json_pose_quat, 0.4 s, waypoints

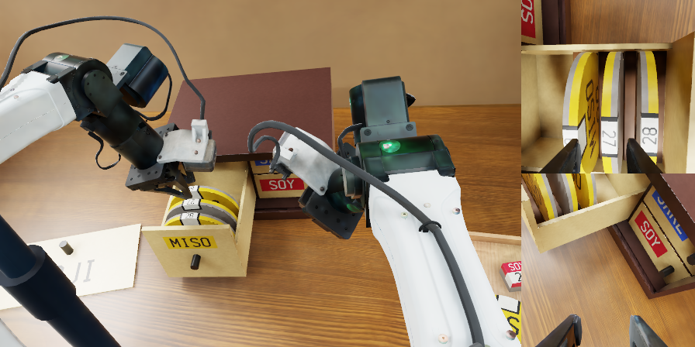R 282 -121 229, 45 55 -71, 88 -41 24, 26. L 321 87 202, 15 -30 -94, -99 -9 -13, 25. Camera -116 -201 700, 66 24 -71, 18 -97 -16
{"right": {"position": [0.282, -0.121, 0.229], "rotation": [0.103, -0.755, -0.532, -0.368], "gripper": 0.026}, "left": {"position": [0.321, 0.087, 0.202], "rotation": [0.060, 0.722, -0.671, 0.159], "gripper": 0.025}}

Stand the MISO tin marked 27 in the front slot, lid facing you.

{"right": {"rotation": [0.103, -0.756, -0.532, -0.368]}, "left": {"position": [0.321, 0.085, 0.190], "rotation": [0.057, 0.728, -0.669, 0.138], "gripper": 0.026}}
